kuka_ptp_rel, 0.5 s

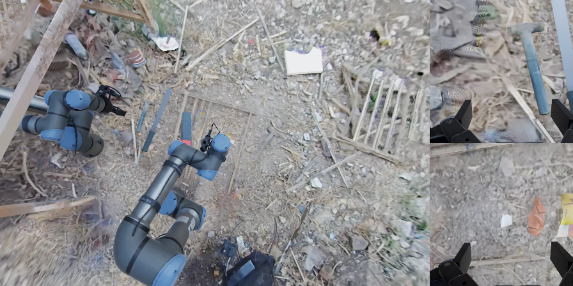R joints -84 -74 -129 -68 90 -95, 353 -406 154, 0 0 -100, 99 17 0, 87. L joints 26 -136 140 -99 -76 -69, 267 200 183, 26 2 -97, 8 -100 0, 88. Camera 187 -471 1294, 18 11 -98, 53 -85 0

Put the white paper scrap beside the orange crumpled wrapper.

END
